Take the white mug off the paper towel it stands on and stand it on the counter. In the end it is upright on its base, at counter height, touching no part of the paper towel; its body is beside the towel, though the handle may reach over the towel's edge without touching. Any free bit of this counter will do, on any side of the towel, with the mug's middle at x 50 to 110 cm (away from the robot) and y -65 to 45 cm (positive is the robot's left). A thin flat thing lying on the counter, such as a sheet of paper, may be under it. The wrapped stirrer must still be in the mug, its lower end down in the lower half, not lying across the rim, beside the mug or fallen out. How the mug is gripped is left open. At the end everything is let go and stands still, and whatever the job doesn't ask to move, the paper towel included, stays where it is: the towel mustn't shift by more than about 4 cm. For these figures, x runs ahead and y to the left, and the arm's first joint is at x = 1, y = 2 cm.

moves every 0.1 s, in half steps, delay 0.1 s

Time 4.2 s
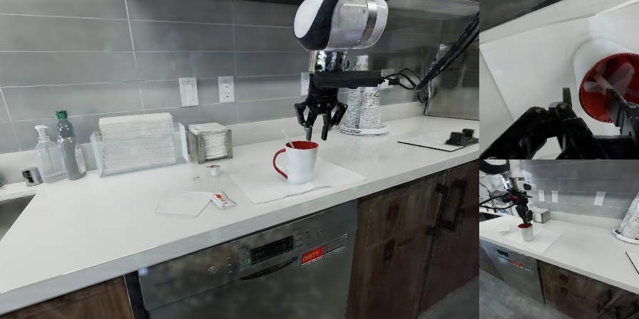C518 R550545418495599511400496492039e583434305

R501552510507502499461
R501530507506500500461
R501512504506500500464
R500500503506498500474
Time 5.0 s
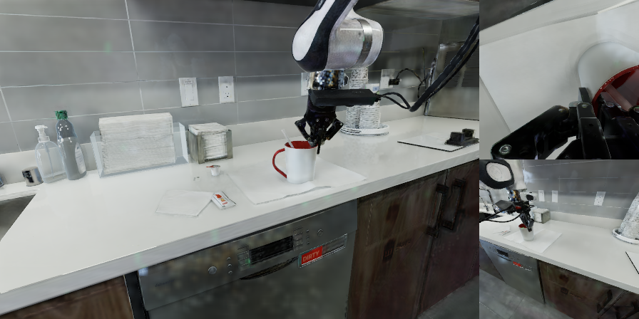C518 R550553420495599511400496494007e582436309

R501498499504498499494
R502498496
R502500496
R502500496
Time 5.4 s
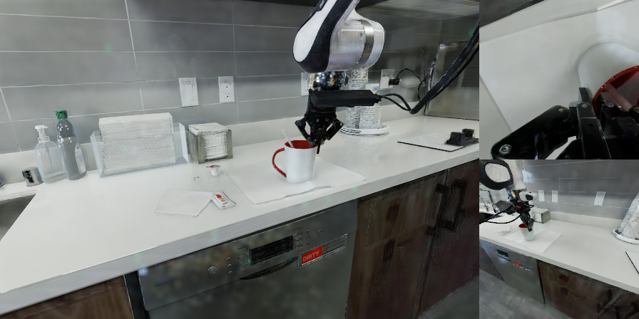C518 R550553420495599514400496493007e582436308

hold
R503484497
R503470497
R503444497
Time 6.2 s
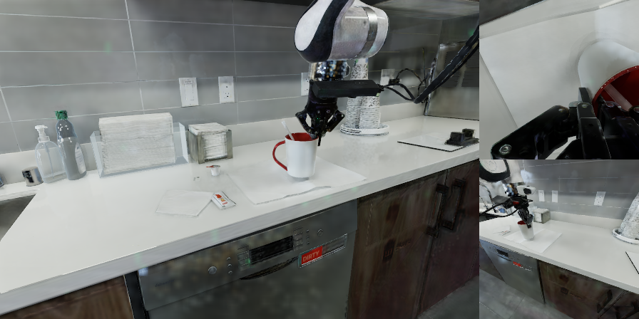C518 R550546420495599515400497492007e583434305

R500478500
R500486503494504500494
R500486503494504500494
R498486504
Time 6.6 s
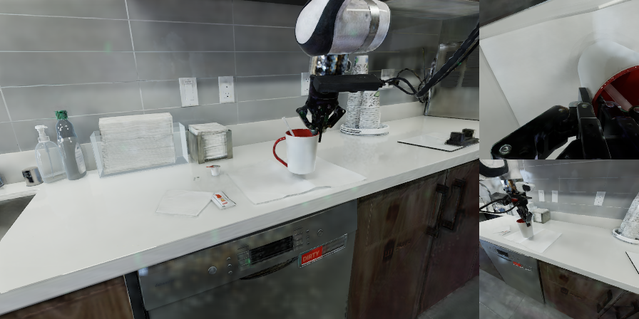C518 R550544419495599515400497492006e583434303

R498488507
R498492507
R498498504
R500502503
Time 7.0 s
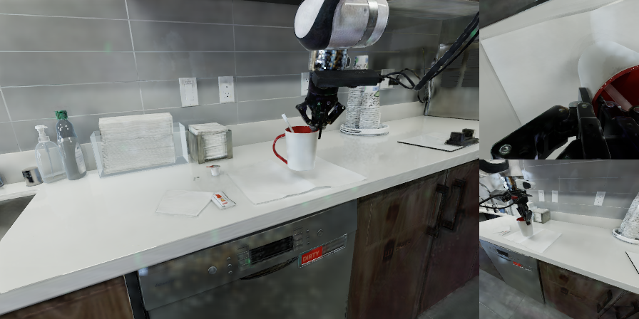C518 R550542419496599513400497493006e583434303

R499506501
R499506501
R499506501
R499502501
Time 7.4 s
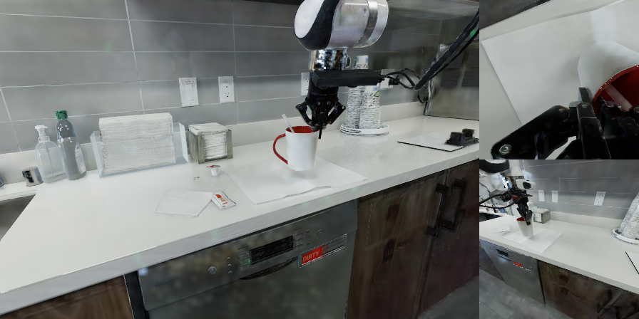C518 R551542419496599513400497493006e583434304

hold
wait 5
R525500515
R553500527
R558500530
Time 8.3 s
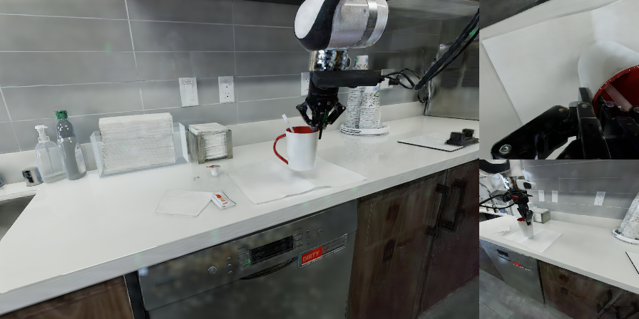C518 R552542420496599513400497494006e583434304

R571502538
R574504541
R578504542500494503494
R558504533500494503494
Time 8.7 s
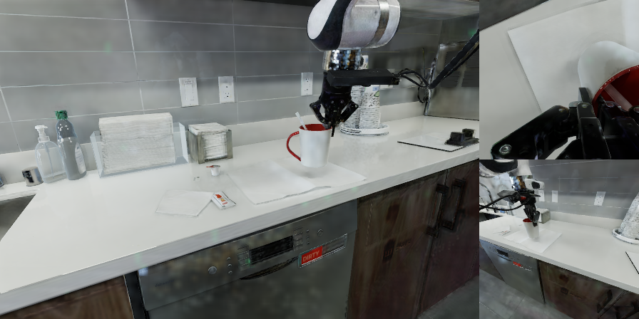C518 R563542425496599514400497496006e585435306

R560502535500494503494
R562502537499494501494
R572500542499494501494
R558502533499494501494
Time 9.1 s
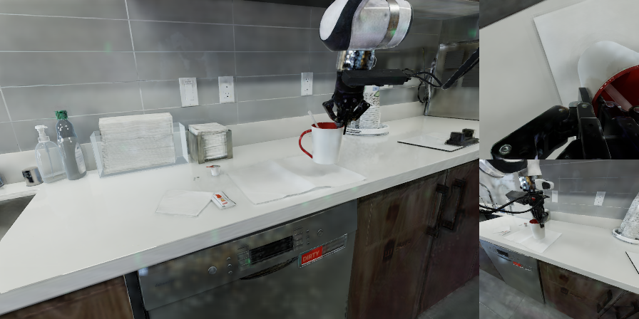C518 R573542431496599515400496495006e586436309

R563502535499494501494
R565504535497494503494
R574502541497494503494
R560502535497494503494
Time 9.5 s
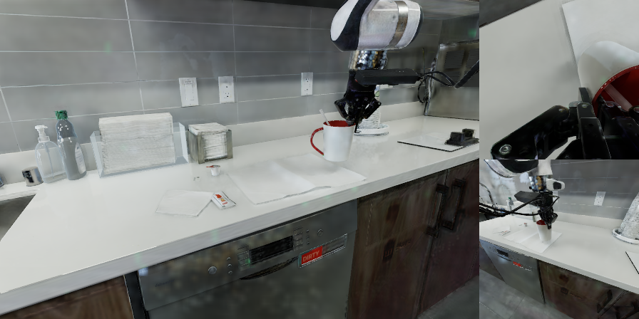C518 R583542436496599515400496495006e587437313

R564502536499494501494
R565504538499494501494
R575504542499494501494
R560504535497494503494
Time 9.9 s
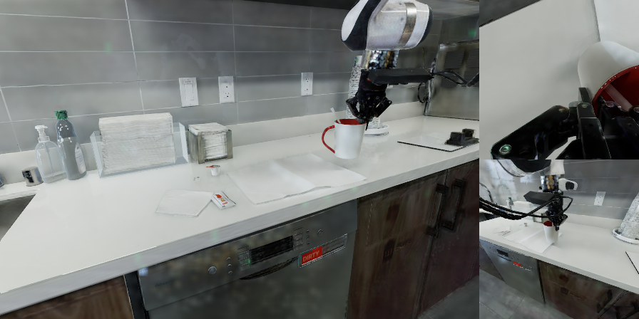C518 R594542441496599515400496495006e589440318

R557518534497494503494
R548526531497494503494
R544532530499494501494
R540532525499494501494
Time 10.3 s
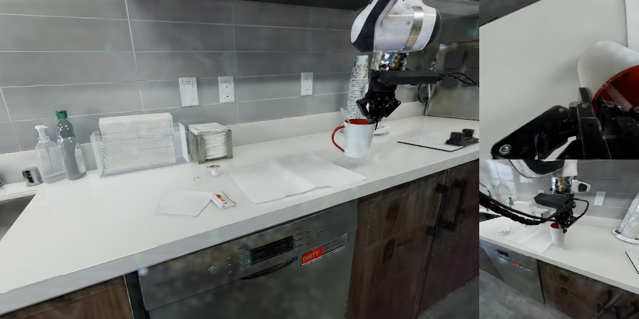C518 R603544445495599515400496495006e590442322

R533528521
R522526518
R514524515
R507522510
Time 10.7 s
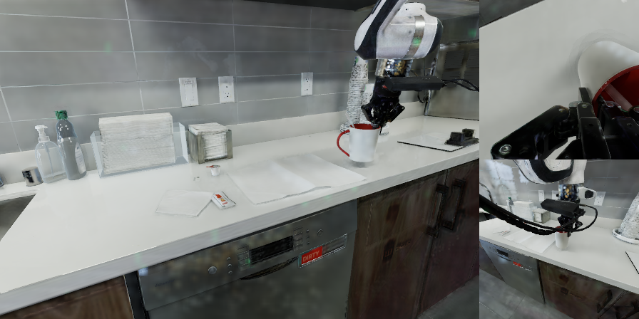C518 R608548448495599514400496494006e591445326

R505522509
R505520509
R508520509
R508518512
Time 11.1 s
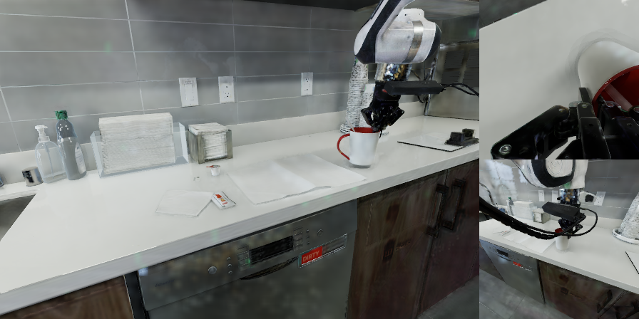C518 R608551448495599512400496494006e591446328

R508514512
R507510510
R504506510
R504502510
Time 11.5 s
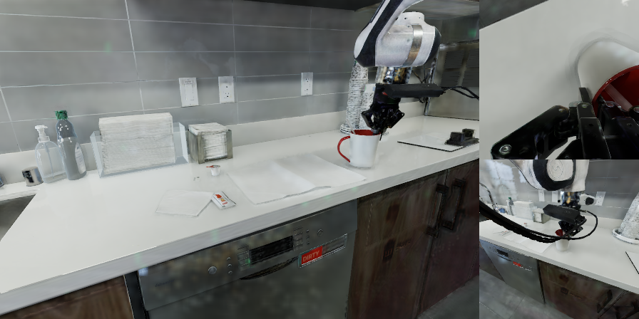C518 R609553448495599512400496494006e592447329

R503502509
R503502509
R504502507
R503504503
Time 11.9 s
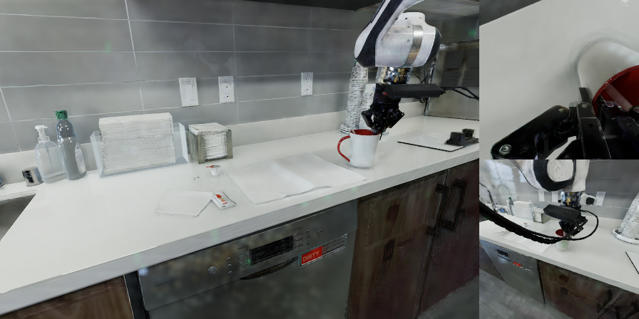C518 R609553449495599513400496493006e592447329

hold
hold
hold
hold
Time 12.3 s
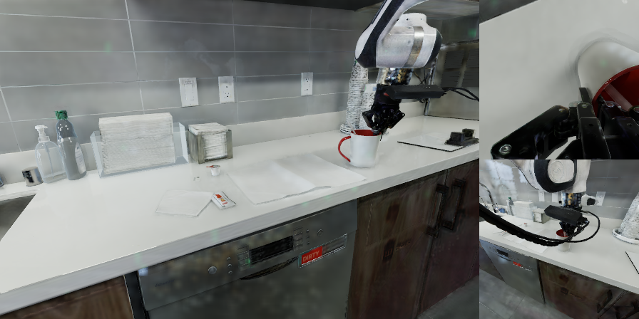C518 R609553449494599514400495492006e592447329

hold
hold
hold
R500500497500500500532
R500500497500500500532
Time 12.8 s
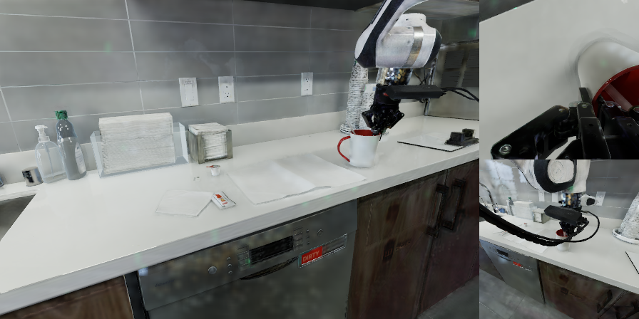C518 R609553449494599514400495492007e592447329

R500500497500500500530
R500502494497500500521
R500502494497500500512
R499502496
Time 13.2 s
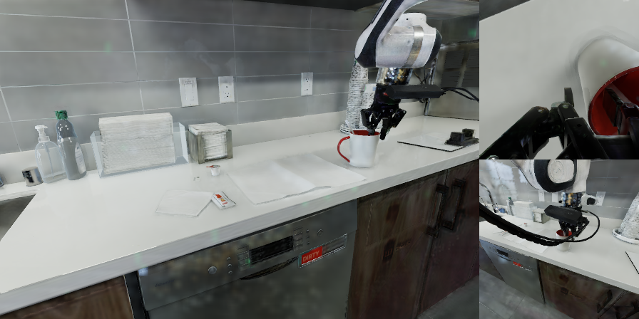C518 R609553450494599515400495492037e592447329

R499502496
R499502496
R500502494
R500502494
R500502494
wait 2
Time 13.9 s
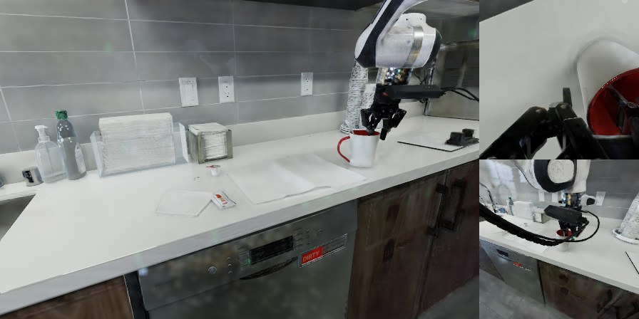C518 R609553449494599514400495492039e592447329

R504458493
R506416489
R510370482501500499507
R515340475501502499507
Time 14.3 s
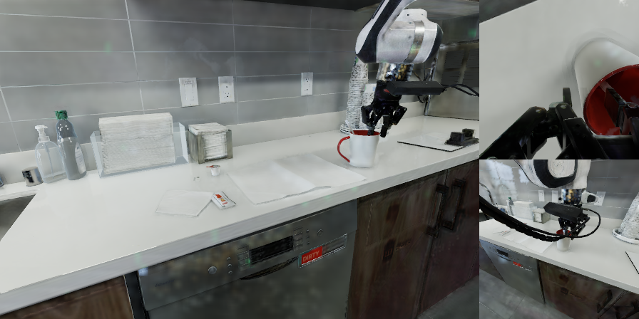C518 R609549449493599513401494492040e592446328

R515376478500502497506
R512426483
R510476490
R509506497497504494500
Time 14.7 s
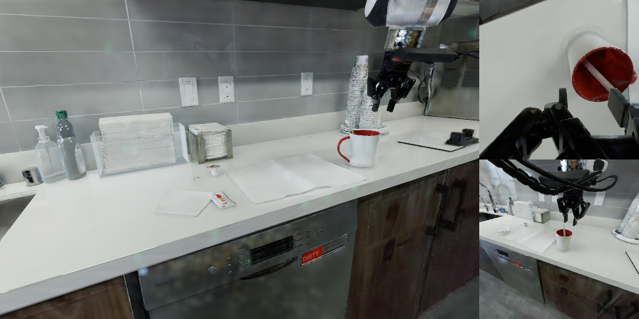C518 R609530446492599515401493491046e593441320

R508514500497504494500
R507510502
R503504503
R501498504
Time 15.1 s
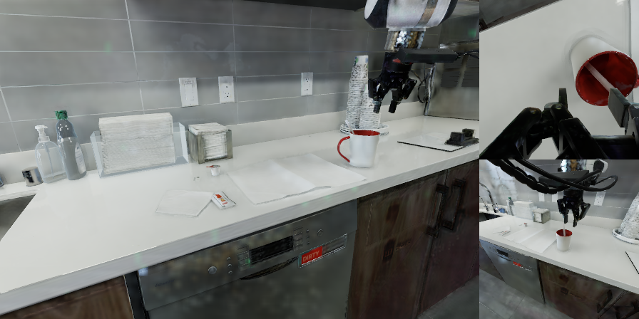C518 R610531445493599513400494492046e593441321

R500496506
R500496506
R501496504
R501496504
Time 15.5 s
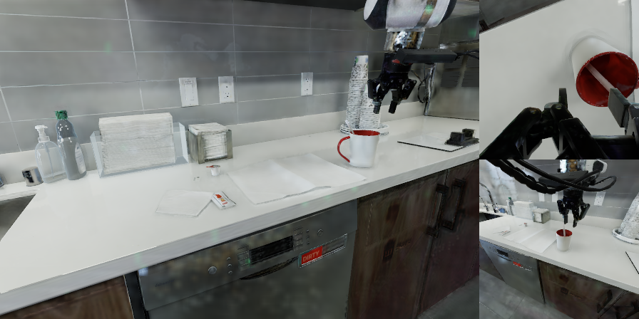C518 R610531445494599513400495492046e593441321

R501496504
R500498503
hold
hold
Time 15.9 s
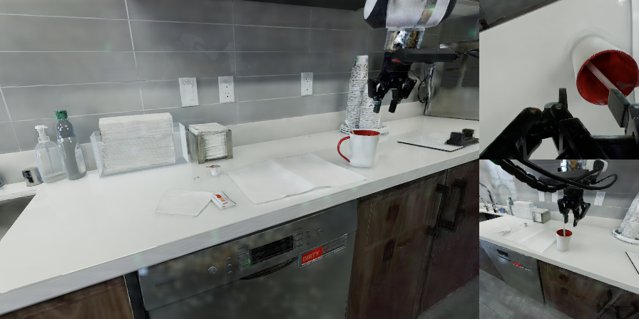C518 R611531446494599513400495493046e593441321

hold
hold
hold
hold
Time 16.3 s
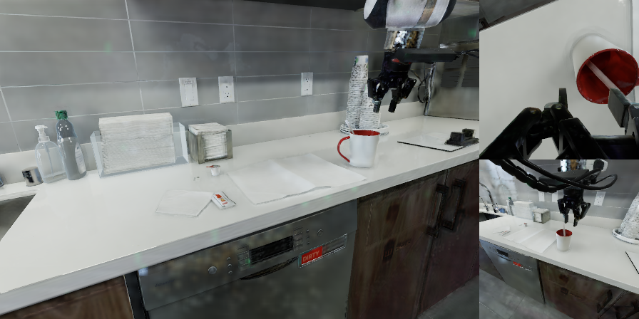C518 R611531446494599514400495492046e593441321

hold
hold
hold
hold
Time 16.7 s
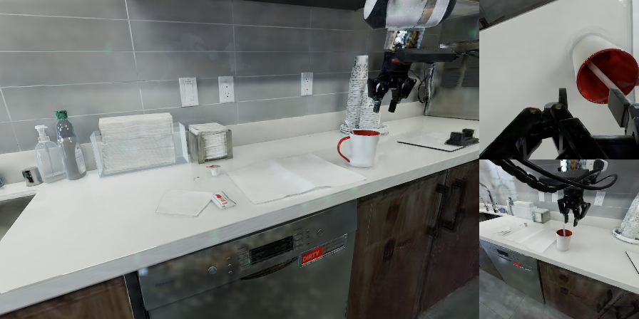C518 R611531446494599514400495492046e593441321

hold
hold
hold
hold
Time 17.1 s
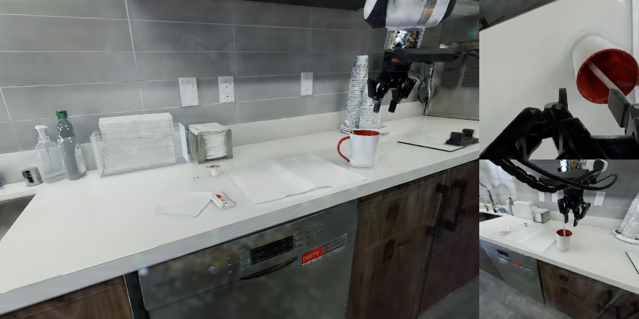C518 R611531446494599514400495492046e593441321

done
